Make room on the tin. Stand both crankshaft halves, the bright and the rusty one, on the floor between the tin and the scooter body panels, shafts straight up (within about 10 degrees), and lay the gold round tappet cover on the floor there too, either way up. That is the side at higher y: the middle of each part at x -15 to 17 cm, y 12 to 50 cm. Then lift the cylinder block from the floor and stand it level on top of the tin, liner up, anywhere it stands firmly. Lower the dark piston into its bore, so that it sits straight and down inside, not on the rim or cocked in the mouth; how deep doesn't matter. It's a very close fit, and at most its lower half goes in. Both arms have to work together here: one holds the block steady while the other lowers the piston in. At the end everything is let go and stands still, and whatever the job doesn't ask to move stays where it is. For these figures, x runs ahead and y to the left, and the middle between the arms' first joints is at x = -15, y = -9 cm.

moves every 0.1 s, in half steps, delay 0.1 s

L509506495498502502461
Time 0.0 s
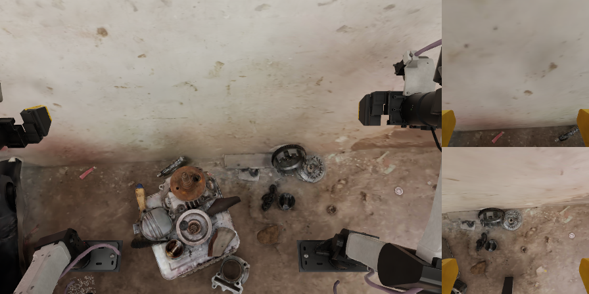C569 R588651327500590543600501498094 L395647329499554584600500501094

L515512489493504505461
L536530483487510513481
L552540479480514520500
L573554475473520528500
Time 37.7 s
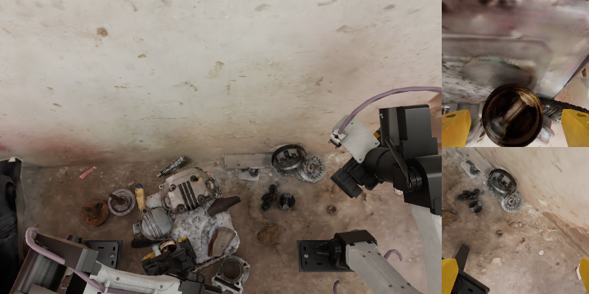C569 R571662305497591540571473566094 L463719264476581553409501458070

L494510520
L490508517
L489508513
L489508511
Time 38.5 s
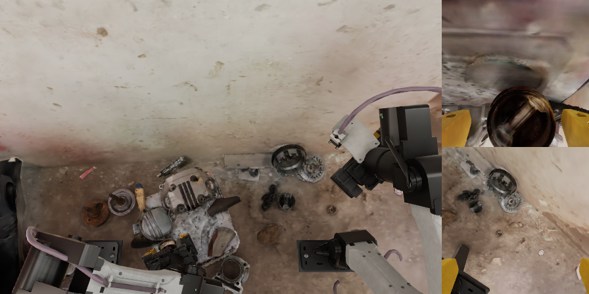C569 R571662305497591540571473566094 L463720266475581553409500457070

L496502504
hold
hold
hold
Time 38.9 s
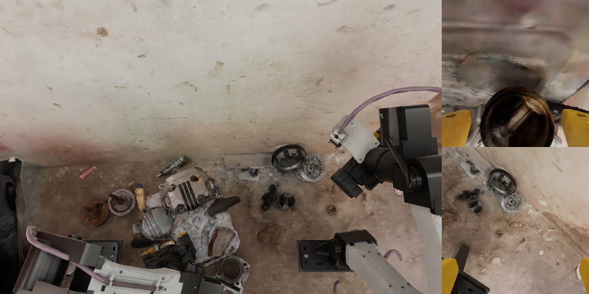C569 R571662305497591540571473566094 L462720266475581553410500457070

hold
L500500500500500500460
L500500500500500500460
L500500500500500500460
L500500500500500500460
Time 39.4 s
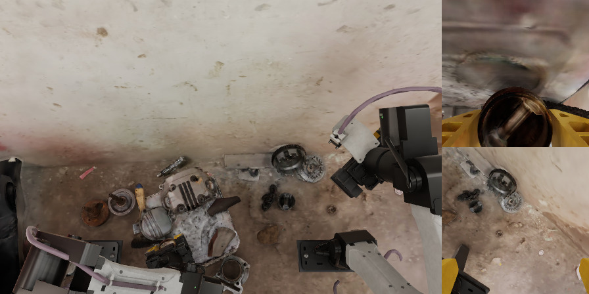C569 R571662305497591540571473566094 L462720266475581553410500457048

L500500500500500500460
L500500500500500500460
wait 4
R496502496500496498500 L508492497
R495504489500492496500 L515482495
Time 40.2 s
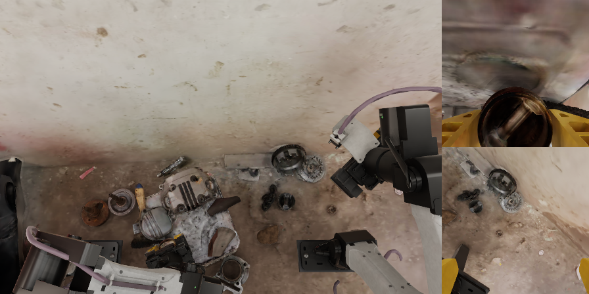C569 R571662305497591541570473566094 L462720266475581553410500457048

R488512475499480492500 L521458488
R483518464499470486500 L532436481501498494490
R476528454498456480500 L528412485504482482490
R473534447499448474500 L519392490507468471490
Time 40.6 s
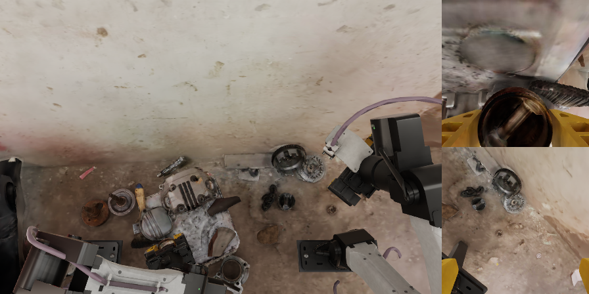C569 R567664299495591540558470576094 L463712266469578554410496456048

R471540445501442470500 L488388519512452457490
R473542445501442468500 L465392547513444447490
R475542449501444468500 L435416574515438447490
R476540454503448470500 L409440590518436456490
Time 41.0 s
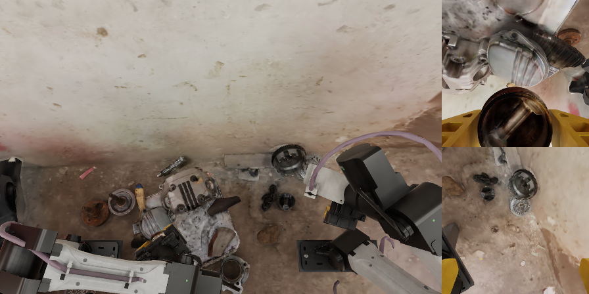C569 R560671289493592537520465591094 L458697272472581551426516435048

R476540456505452472500 L395466588518438462490
R474542455506454475500 L393478586518440462490
R470544455506454476500 L396492578520442460490
R468546455506454476500 L397500572520444462490
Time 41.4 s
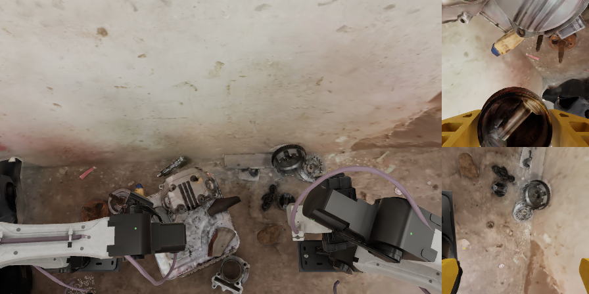C569 R554679279492593536480464591094 L439694287470583547457533416048

R464550454506452475500 L399510567519446466490
R460552454506450475500 L403516565517448467490
R454554451506448476500 L406526559515450471490
R452556451504446476500 L408534553513454473490
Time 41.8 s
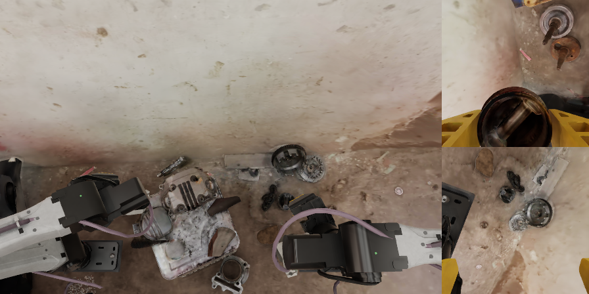C569 R547687271493594535447467578094 L422698299471584546499547412048

R451562449504444474500 L411544544511456473490
R451566447505438472500 L416552534509460473490
R451572445505434472500 L421558527507460471490
R451574445503432470500 L428564521507462469490
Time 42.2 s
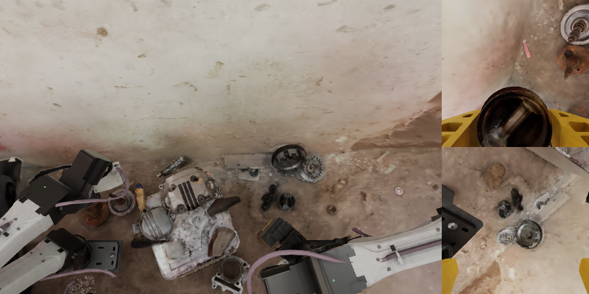C569 R536699261493593535422473556094 L405707307469584544535554423048

R449580445503430470500 L436568518507462467490
R447586445503428468500 L442572517509460465490
R448598451503426466500 L447578513510460463490
R446604455503424466500 L449582509510458461490
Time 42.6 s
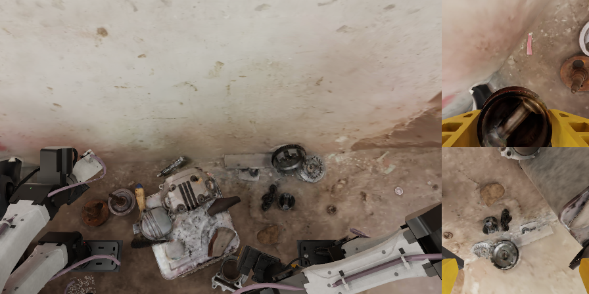C569 R524713252491594534405482526094 L390719311468585542564552443048

R449610469505426466500 L453582508512456461490
R452612479505428468500 L455582510514454459490
R460598494503438472500 L457584506516450459490
R467584509502448474500 L459584504516448457490
